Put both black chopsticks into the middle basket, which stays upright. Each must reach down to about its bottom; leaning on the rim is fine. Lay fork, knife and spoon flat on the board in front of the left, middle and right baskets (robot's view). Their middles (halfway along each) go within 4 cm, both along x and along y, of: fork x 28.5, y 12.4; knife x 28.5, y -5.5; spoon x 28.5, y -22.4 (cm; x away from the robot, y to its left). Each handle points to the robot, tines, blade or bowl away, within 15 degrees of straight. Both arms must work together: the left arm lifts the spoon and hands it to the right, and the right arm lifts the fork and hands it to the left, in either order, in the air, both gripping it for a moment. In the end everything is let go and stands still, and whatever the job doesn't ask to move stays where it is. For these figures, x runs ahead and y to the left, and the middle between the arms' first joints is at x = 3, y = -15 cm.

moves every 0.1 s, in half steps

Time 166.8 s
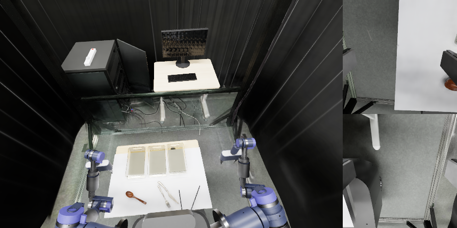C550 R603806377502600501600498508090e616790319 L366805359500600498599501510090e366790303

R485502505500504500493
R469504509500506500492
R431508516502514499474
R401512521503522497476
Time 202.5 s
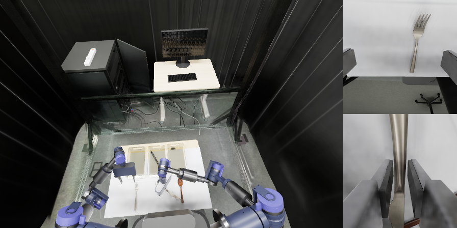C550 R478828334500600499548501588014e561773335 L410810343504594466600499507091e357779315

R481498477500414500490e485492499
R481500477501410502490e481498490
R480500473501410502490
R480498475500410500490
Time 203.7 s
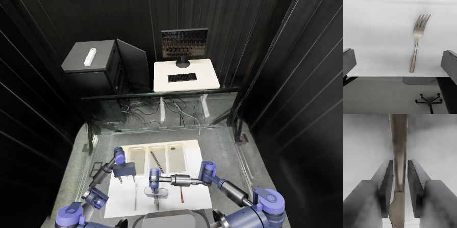C550 R467828319500600500400500505014e550769333 L410810343504594466600499507091e357779315

R492530490500464500490e498520471
R494538496500484500490e503536454
R500538494
R501532497
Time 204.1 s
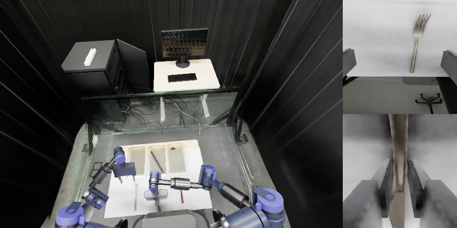C550 R466836318500600500400500493014e550773327 L410810343504594466600499507091e357779315

R500518500500500500516e504522471
R500508500500500500516e501522468
R501502497498500501508
hold
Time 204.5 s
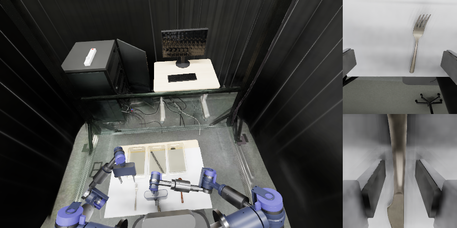C550 R466837318499600500400499492029e551775324 L410810343504594466600499507091e357779315

hold
hold
hold
R500486500500500500508
R500472500500500500508
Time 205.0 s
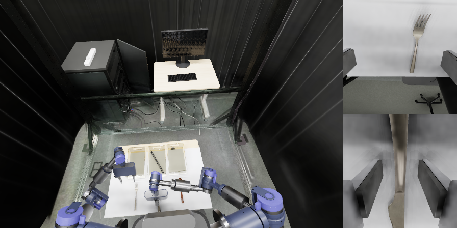C550 R466836318499600500400499492036e550775324 L410810343504594466600499507091e357779315

R498440501500500500525
R498412501500500500522e478482504
R498402501500500500529e474478503
R499404498500500500523
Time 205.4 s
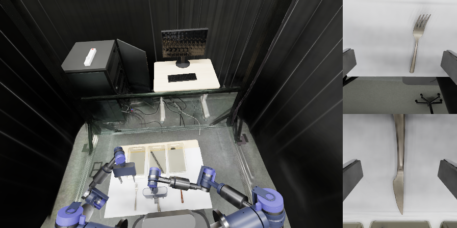C550 R466818318500600500400500492079e547771325 L410810343504594466600499507091e357779315

R498432501501500502515
R498456501501500502508
R500480500
R500496500
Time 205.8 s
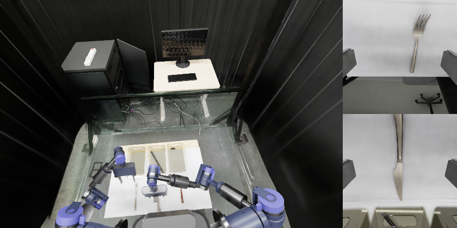C550 R466810318499600500400499493090e544768327 L410810343504594466600499507091e357779315

hold
hold
hold
hold
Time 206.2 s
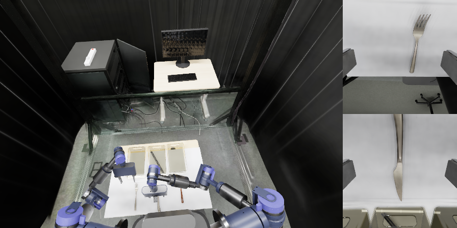C550 R466810318499600500400499493090e544768327 L410810343504594466600499507091e357779315

hold
hold
hold
hold
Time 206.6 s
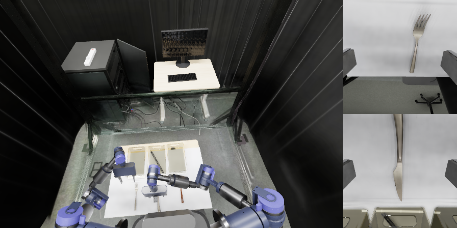C550 R466810318499600500400499493090e544768327 L410810343504594466600499507091e357779315

hold
hold
hold
hold
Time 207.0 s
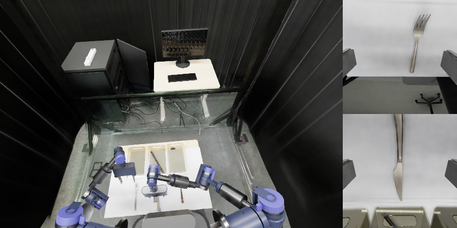C550 R466810318499600500400499493090e544768327 L410810343504594466600499507091e357779315

done
